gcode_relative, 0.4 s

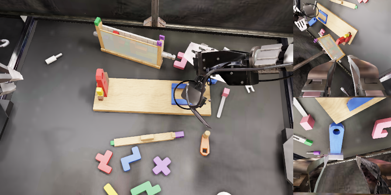R 259 -191 77, 56 -25 -79, 46 89 4, 56. L 32 230 287, 40 -46 -79, -36 71 -60, 21. Camera -168 -42 699, 42 5 -90, 11 -99 -1

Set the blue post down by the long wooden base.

T1 G91 G1 X10.3 Y-11.3 Z-12.6 A-0.6 B0.8 C-3.1 S56.2
T2 G91 G1 X0.0 Y0.0 Z0.0 A0.0 B0.0 C0.0 S21.9
